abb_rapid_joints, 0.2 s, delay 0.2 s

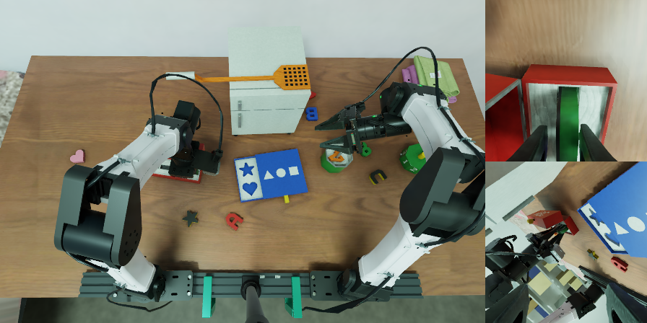R joints -12 118 90 -78 -58 16, 368 -184 168, 4 86 -51, -59 -39 -71, 49. L joints -14 107 67 -50 0 84, 318 180 48, 0 1 -100, -99 13 0, 22. Camera 67 33 794, 34 -1 -94, 0 -100 1
T_ROB_R: MoveAbsJ [-11.5,117.6,90.4,-78.4,-58.5,16.4], vmax, fine, tool0;
T_ROB_R: g_MoveTo 49.5;
T_ROB_L: MoveAbsJ [-13.9,107.2,67.5,-50.0,-0.4,84.5], vmax, fine, tool0;
T_ROB_L: g_MoveTo 22.0;

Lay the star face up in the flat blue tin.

T_ROB_R: g_MoveTo 50.4;
T_ROB_L: MoveAbsJ [-13.9,104.5,72.1,-56.4,0.3,84.5], vmax, fine, tool0;
T_ROB_L: g_MoveTo 21.5;
